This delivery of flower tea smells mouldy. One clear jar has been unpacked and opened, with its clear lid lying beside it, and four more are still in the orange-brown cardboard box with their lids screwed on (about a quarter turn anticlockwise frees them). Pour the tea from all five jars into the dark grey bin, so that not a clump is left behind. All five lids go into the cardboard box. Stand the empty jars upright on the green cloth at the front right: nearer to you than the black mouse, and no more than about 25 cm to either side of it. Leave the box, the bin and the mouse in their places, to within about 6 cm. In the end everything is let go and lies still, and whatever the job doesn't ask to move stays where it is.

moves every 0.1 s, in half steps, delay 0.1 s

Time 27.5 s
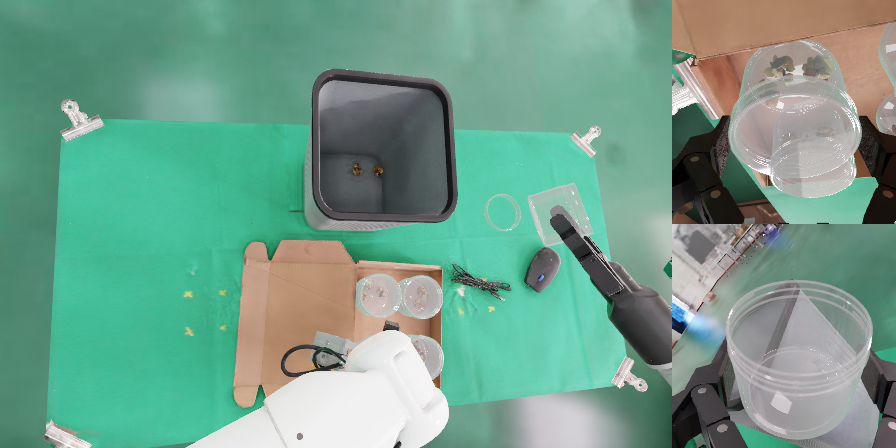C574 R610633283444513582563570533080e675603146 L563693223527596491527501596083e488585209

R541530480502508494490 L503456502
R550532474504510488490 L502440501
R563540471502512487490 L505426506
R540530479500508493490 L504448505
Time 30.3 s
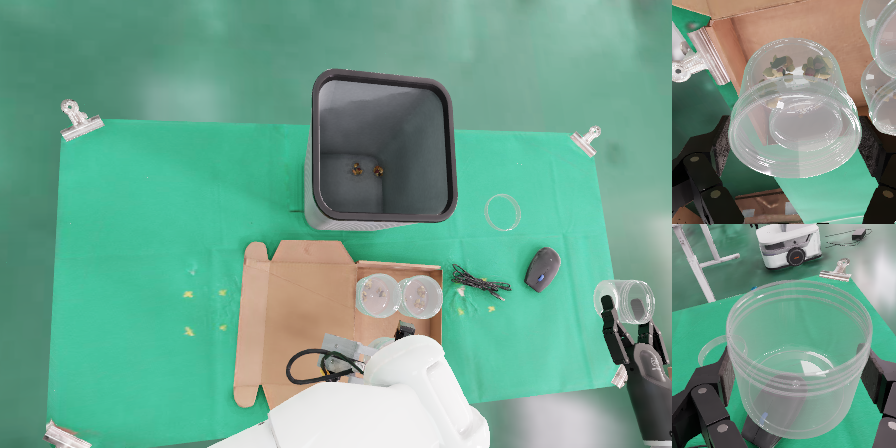C574 R677674252505527596598516490080e652620106 L564679223528596492527501596083e487574211

R536532481495510489490 Le502490501
R542538479493512485490 Le502490501
R551550473493516485490
R534534480497510490490
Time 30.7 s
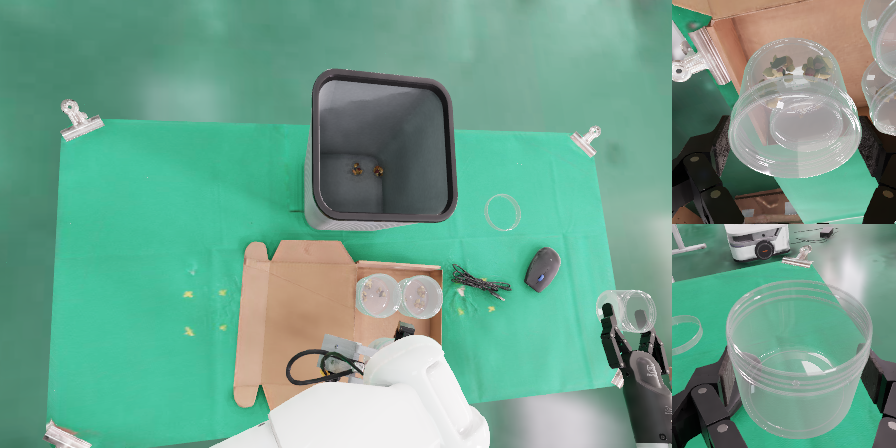C574 R685681247515530594598507482080e646624106 L564679223528596492527501596083e487573211

R522544486496508495490
R520558490497506493490
R521568488497506493490
R512544494
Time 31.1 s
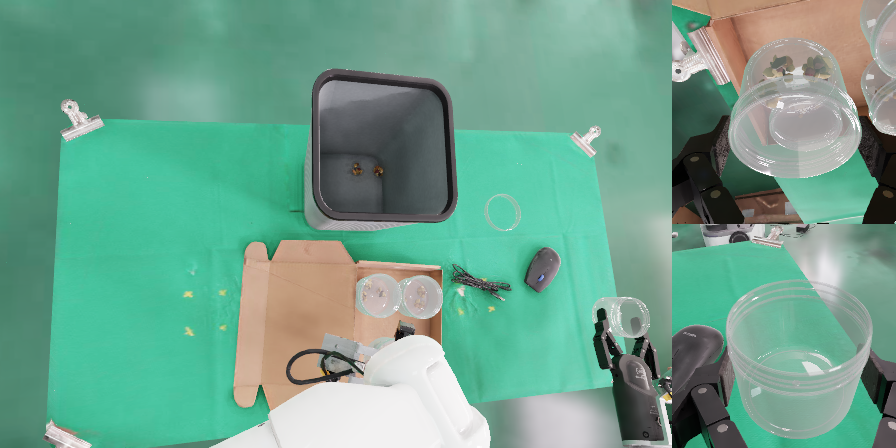C574 R691692244522531592597500476080e641629109 L564679223528596492527501596083e487573211

R502534501
R500534503
R500538500500502500490
R499526502
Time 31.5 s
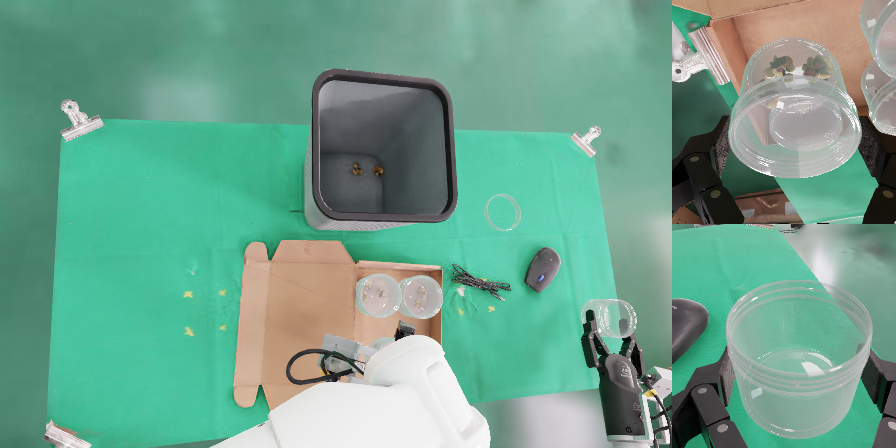C574 R692700243524531592597499475080e638634115 L564679223528596492527501596083e487573211

R497522500
R499518502
R500516500
R499514502
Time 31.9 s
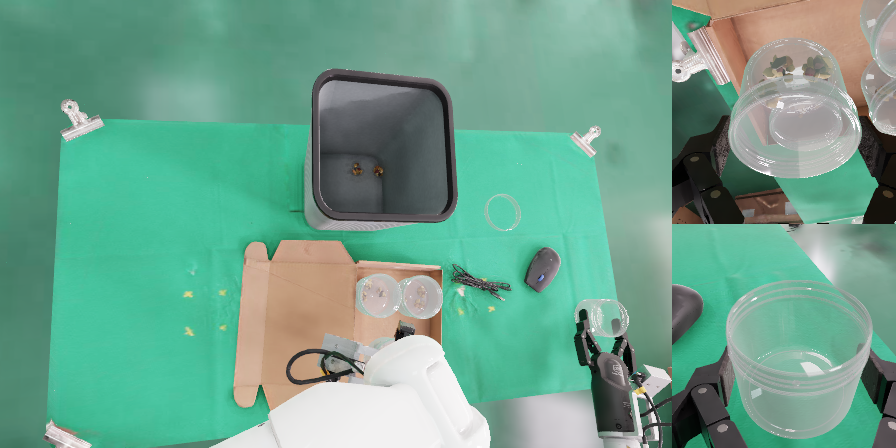C574 R692704243524531592597499475080e637636119 L564679223528596492527501596083e487573211

R500516500
R500514500
R502508501e508498503
R502502501498500499519
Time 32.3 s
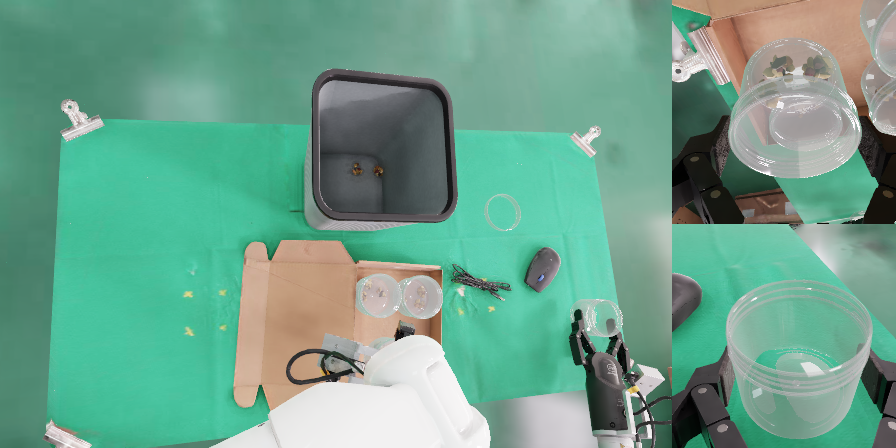C574 R692707243524531592597499475080e637637122 L564679223528596492527501596083e487573211

R501502498497500500519
R501502496498500499516
R501504496500500500505
R501502498
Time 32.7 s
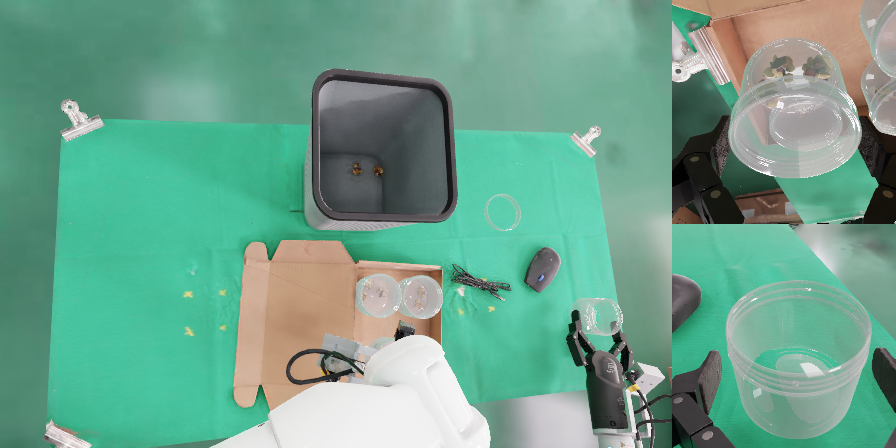C574 R692707244524531592597499475097e638636122 L564679223528596492527501596083e487573211

hold
hold
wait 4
R495480477 L502496504501502498490
R490460456 L506492509502504497490
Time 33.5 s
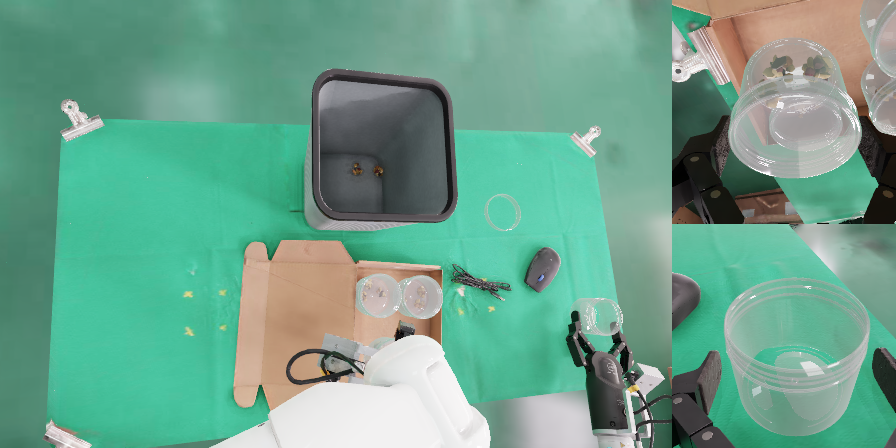C574 R692706243524531592597499475097e638635120 L564679223528596492527500596083e487573211

R487460436 L509488511502504494490
R490456446496496499500 L508488513502504494490
R491444461497490500500 L507488515502502494490
R495438472498488499500 L506488512502502494490
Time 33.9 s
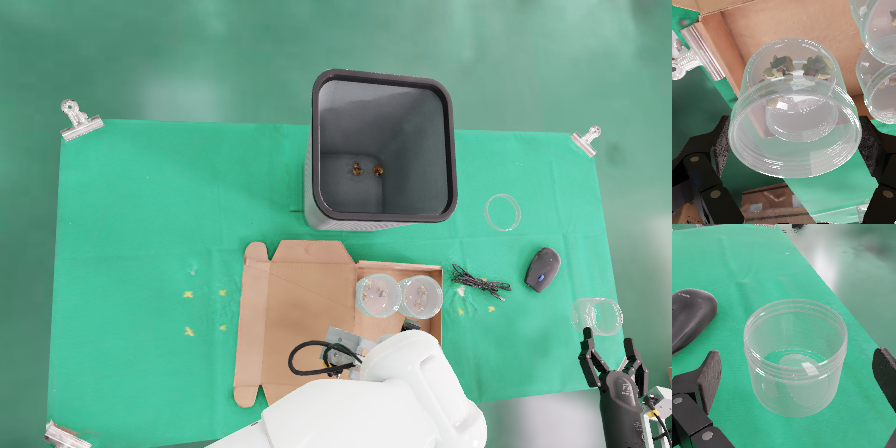C574 R690696235522531592597500477097e638629106 L565678225530595492532498595083e487573211

R487438483497480498500 L508488513503504492490
R479436492495472497500 L508486516503504492490
R481452499496476495500 L505490513
R469472502496472495500 L506490512502502494490
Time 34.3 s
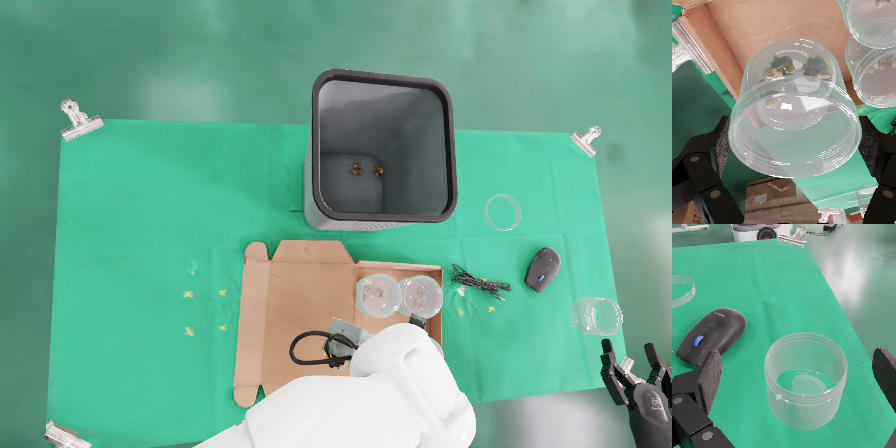C574 R687683233509532594600499490097e649618100 L567675227534594493535495594083e485573210

R452482502495466497500 L510486514503506492490
R442482505493462495500 L510484517503506492490
R435484505493460495500 L510484517503506492490
R432488506495460494500 L510484514503506492490
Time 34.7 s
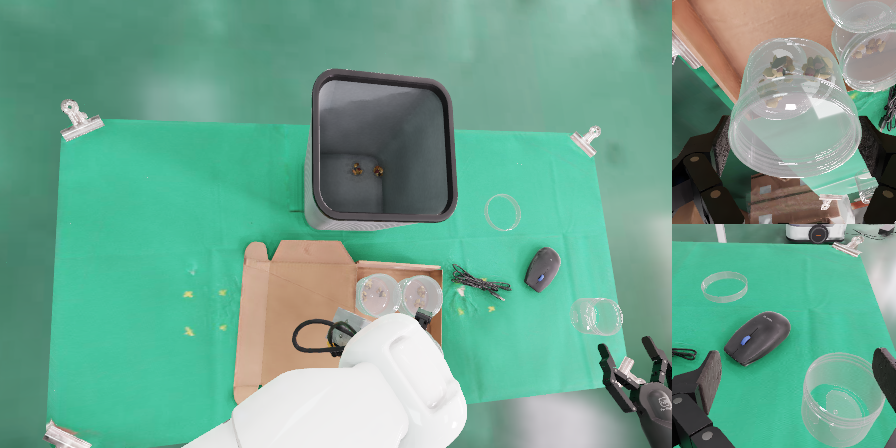C574 R677678234488535593599497514097e660610105 L569672230538592493540490591083e484573210

R431486510495462494500 L510486514503504492490
R429484510496462495500 L510486514503504492490
R427484509496462495500 L510484517503506492490
R457490506498476496500 L506490512502502494490
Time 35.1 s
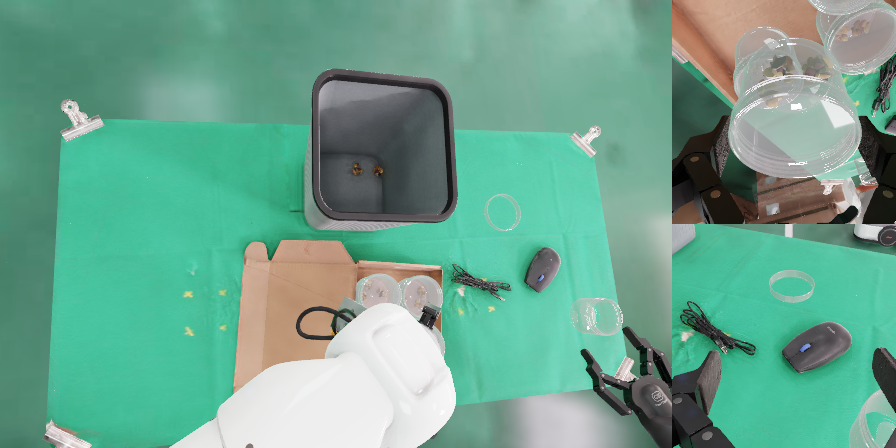C574 R662676235465538586592495539097e669605115 L571669232542590494544486589083e484574210

R457488506499476494500 L506492509501502496490
R442494503496470495500 L507488510502504494490
R454488506498478496500 L507490510502502494490
R457488509499478494500 L509490509502504494490
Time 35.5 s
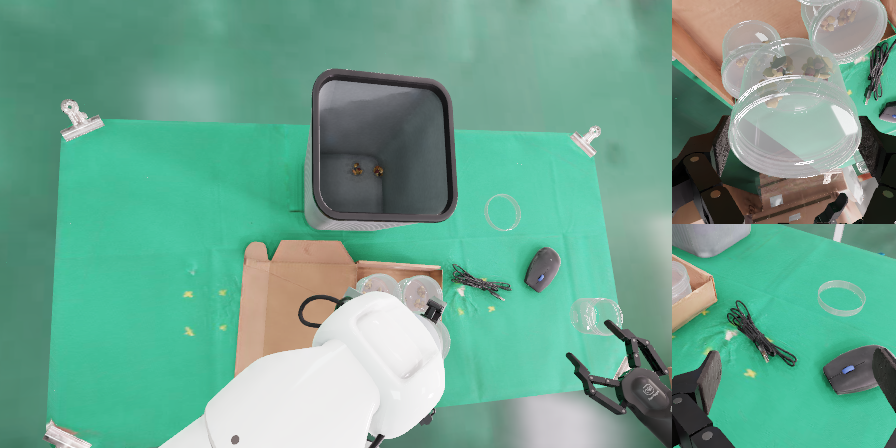C574 R652673236451541577583494555097e674602125 L573667234545589494546482587083e483574210

R439492503497470493500 L508488513502504494490
R454488506498476496500 L505490511
R455484507499478494500 L507490507501504496490
R440488504497472493500 L510488510503506492490
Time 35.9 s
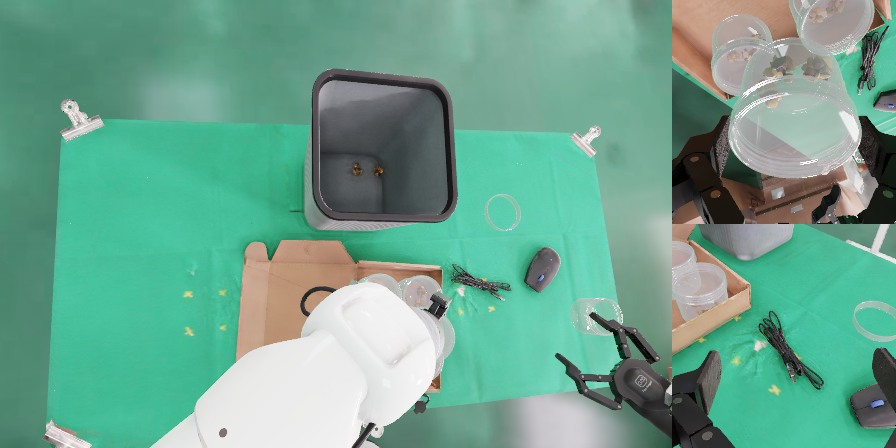C574 R642671237441544568572492568097e676600133 L574665236548587494548480585083e483574210

R448486504499476494500 L511490508502504494490
R453482508499478494500 L507492507501502496490
R439486503497472493500 L507488510502504494490
R445482505500476493500 L509488509502504494490
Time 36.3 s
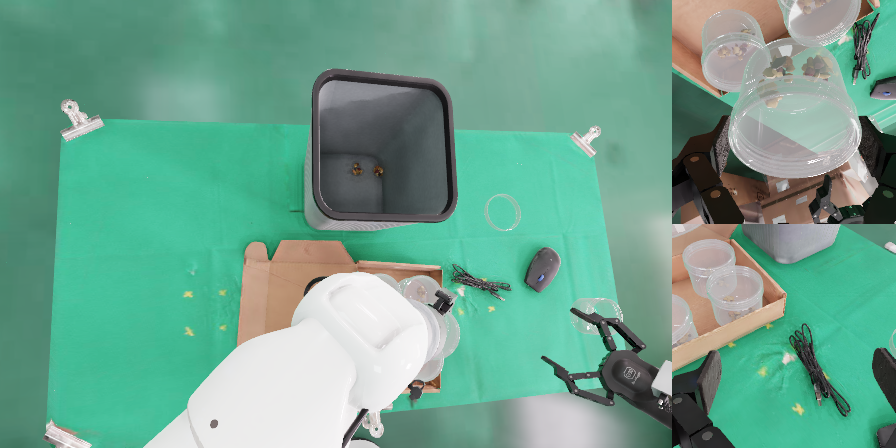C574 R631669237432547555559492580097e678598141 L575663238551586493551476583083e484575210

R447480509500476493500 L509490509501504496490
R439486503499472492500 L510488510502506494490
R445480508502476494500 L511490508502504494490
R441480507502476494500 L506496502
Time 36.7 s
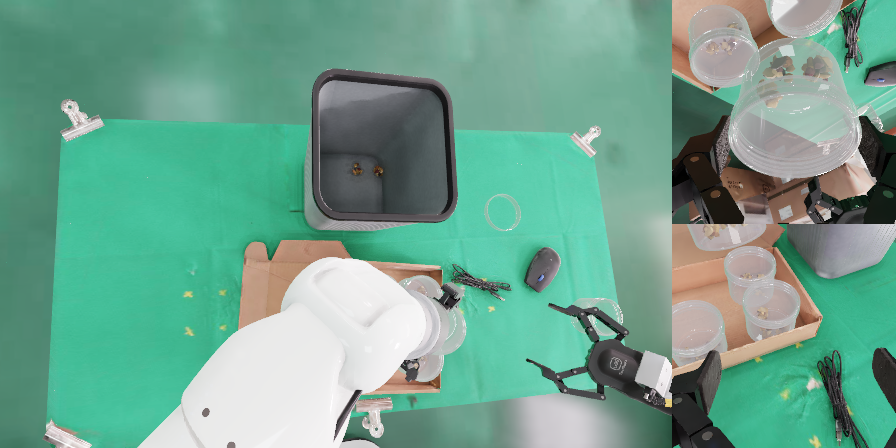C574 R619666238425551542544490589097e677597152 L577661240554584493553472580083e485575210

R433482501499472492500e493490559
R439480506500476493500e493488554
R441478510503476492500
R439484503501474491500
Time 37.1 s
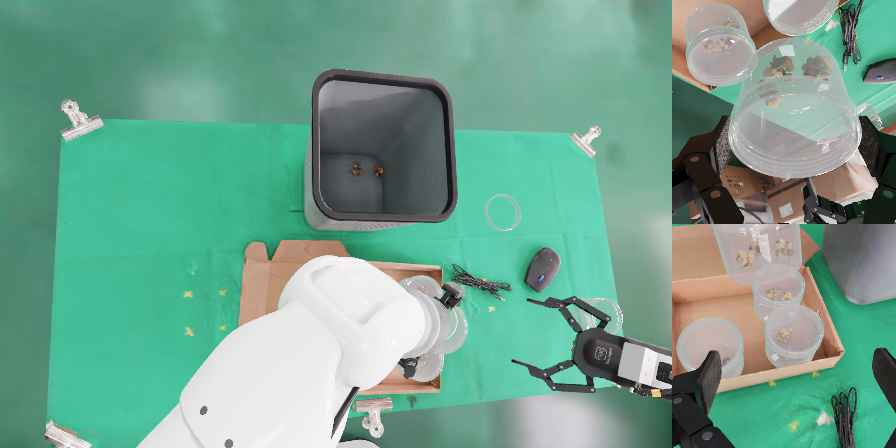C574 R608663238422556529528489595097e676595162 L577661240554584493554472580083e485575210

R438480505502476494500
R463488503502486497500
R472492502501488498500e495484528
R472496497500488497500e492480531
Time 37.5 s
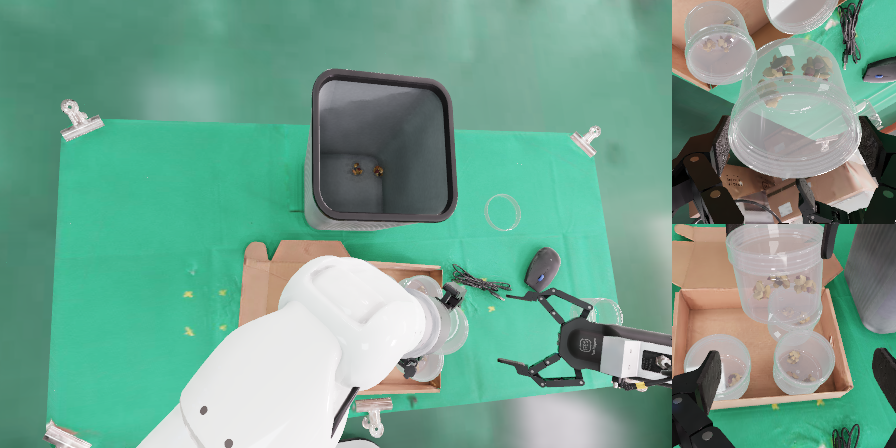C574 R599660239421558519514488598097e672595171 L578661240555583493553472580083e485575210

R471488506502490497500
R475490504501490498500
R480496500500492497500
R483498500500494497500
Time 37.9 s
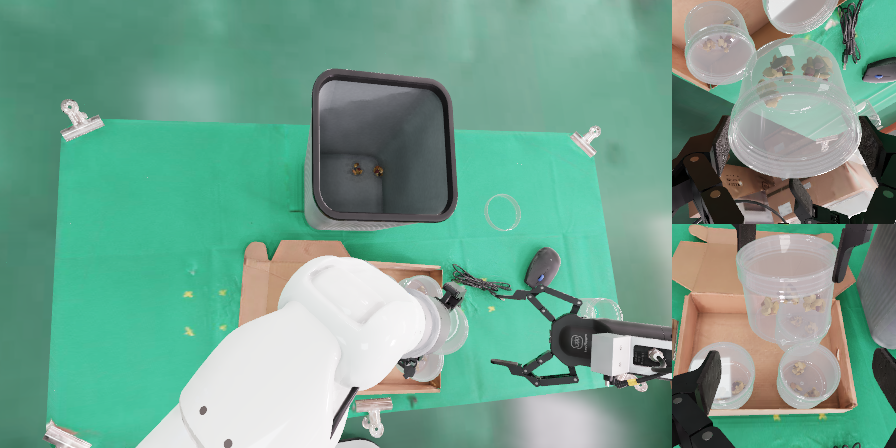C574 R594659239421560514508487599097e671592177 L578661240555583493553472580083e485575210

R484498498500492497500
R484498498500492497500e496480519
R483496500501494498500e498476516
R492496504
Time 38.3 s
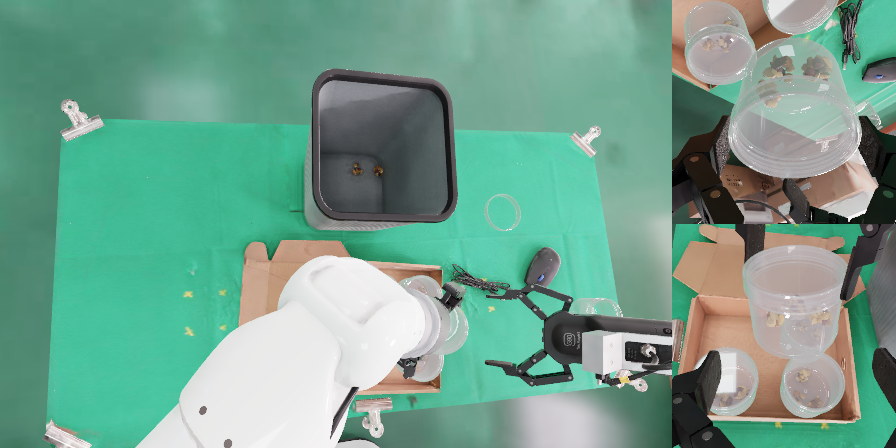C574 R590658239422561510503488599097e669590180 L577661240555583493553472580083e485575210

hold
hold
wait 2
R474516501
R450534504
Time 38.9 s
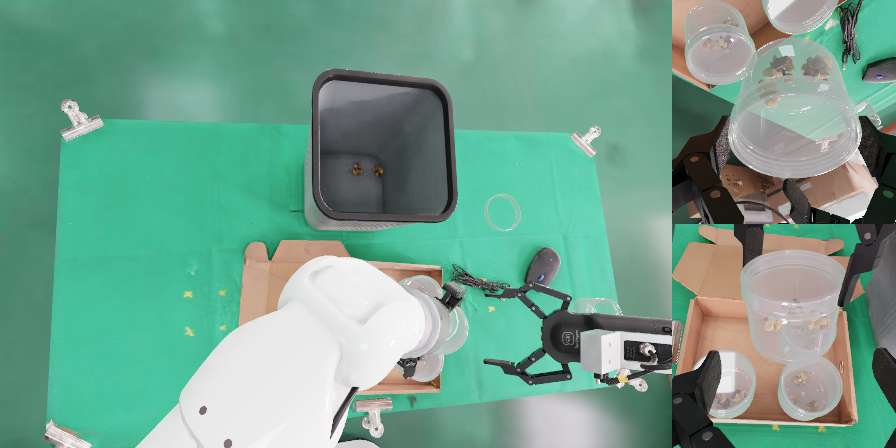C574 R589658240422561510502487599097e669590181 L577661240555583493553472580083e485575210

R444540499
R450538498
R453538501
R461534499
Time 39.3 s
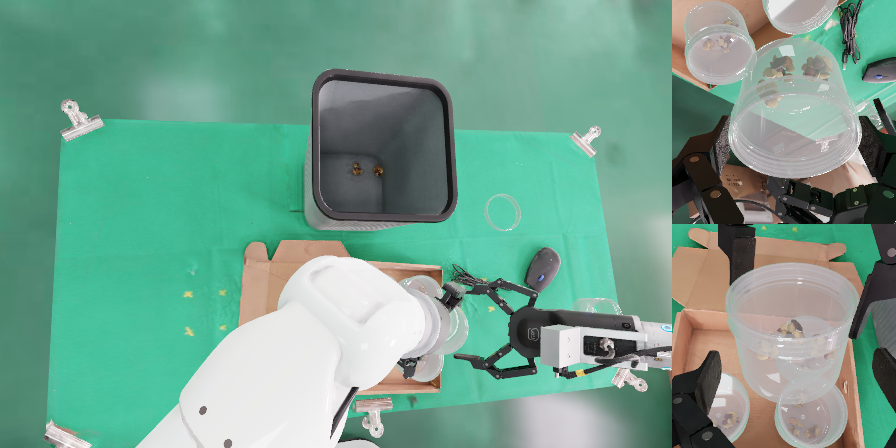C574 R579664241422561510502486599097e668594181 L577661240555583493553472580084e485575210

R470528498
R483516496498498499465 L500500500500500500504
R493508495498498499465e498496506
R500502497500500500473 L499500502500500500490
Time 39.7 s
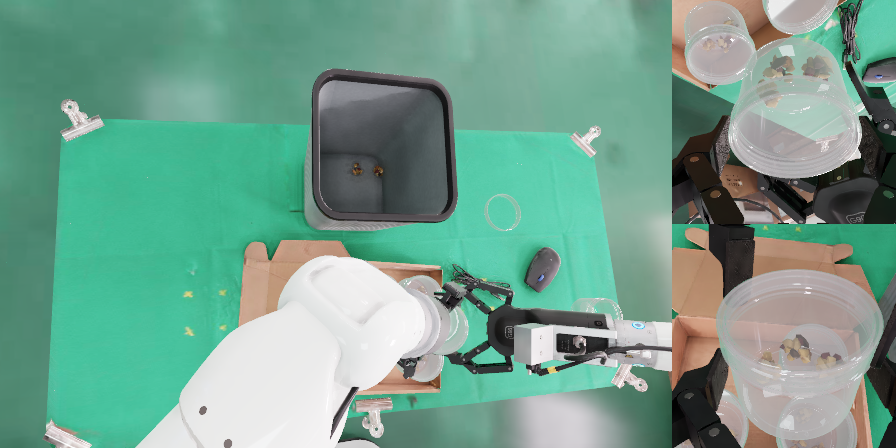C574 R574669241422562510502487599084e666596182 L577661240555583493553472580084e485575210

R500500500500500500484
R500500500500500500484 L502498501500500500504
R500500500499500502484
R502500497495502494490 L499500502504496508509
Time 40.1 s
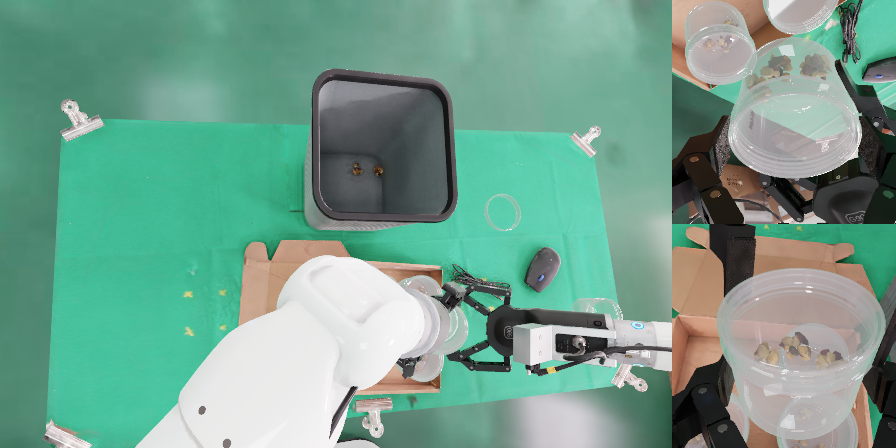C574 R574669241422562509502487599079e666595183 L577661240555583493553472580084e485575210

R503502495490506486490 L499500502510494514500
R506498499492504484490 L499498504514498515500
R506498499492504484490 L501496506513498517500
R503500500495502489490 L500498503509500511490
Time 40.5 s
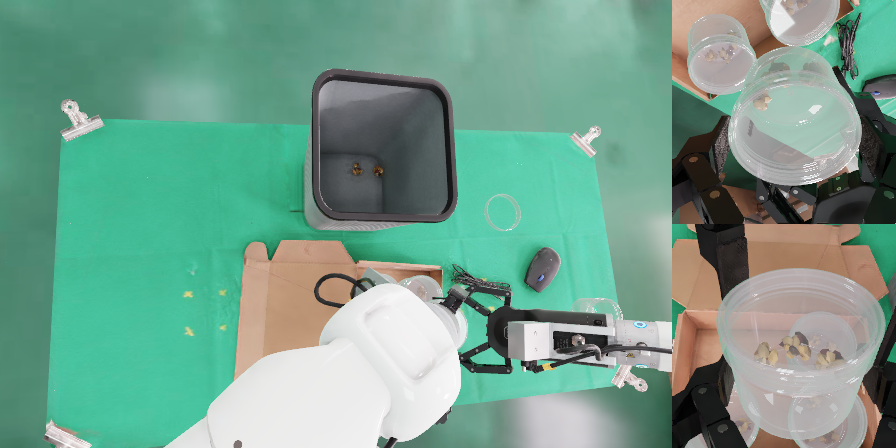C574 R575669240428569508505494600079e666592184 L577661240548588499552473581084e485572210

L502498501505502503490
hold
hold
hold
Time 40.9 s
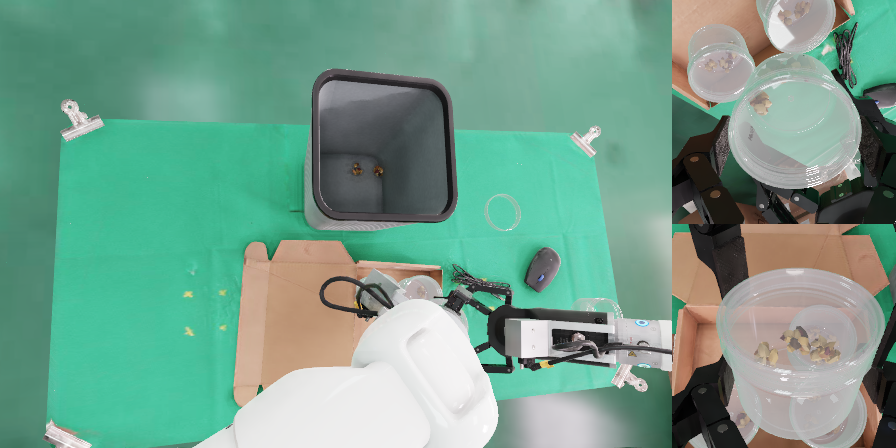C574 R576669240430571508505494600079e666590185 L577661240545589502552472581084e486569211

L501500498480462500490
L501500498460422498490
R502500501 L502498501454408499490
L502498504454408499490
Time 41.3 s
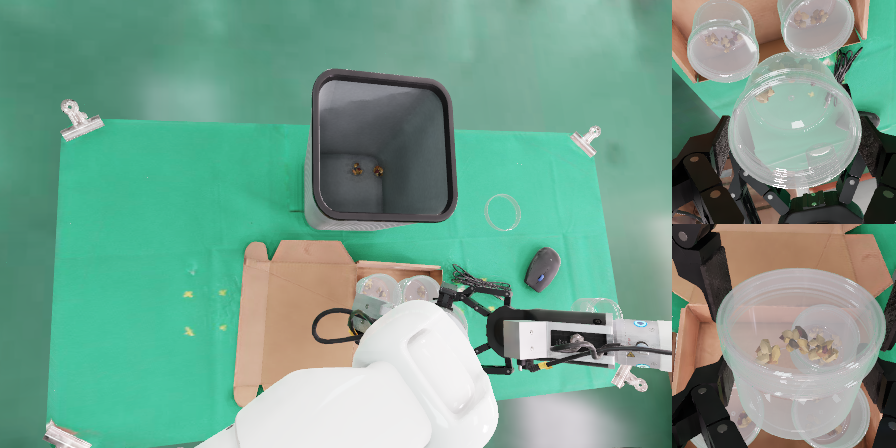C574 R576669240430571507504495600080e666590185 L577661240545590501518490598084e486569211

R502502501 L502496504455410497490e498500499
R503504502 L502496504455408497490e497502500
R504508501 L500498503455408497490
R506510499 L500498503455410497490
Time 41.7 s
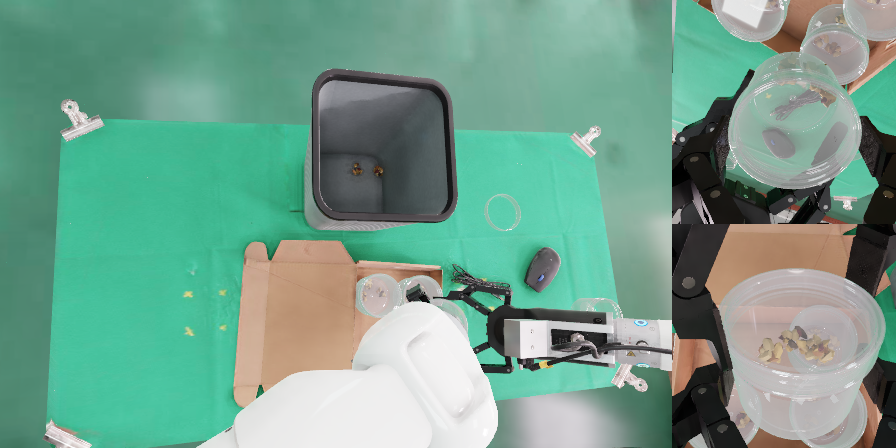C574 R576669240430571507504494600080e666590185 L577661240545589501450524583084e486568210

R504506498 L494488501474450499490
L489478502494490501490
L480478503
L477486505
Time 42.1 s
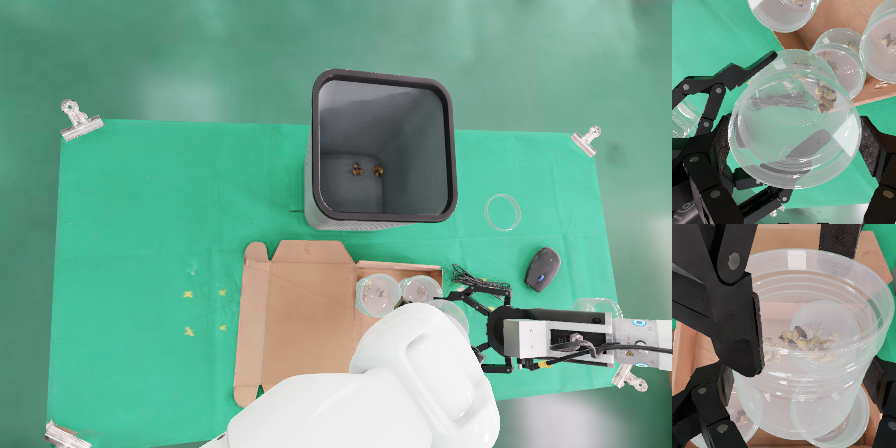C574 R576670240430571507504494600080e666591185 L576659239546589500429536560084e485566210

L474494506
L479496502
L482494502
L482494502
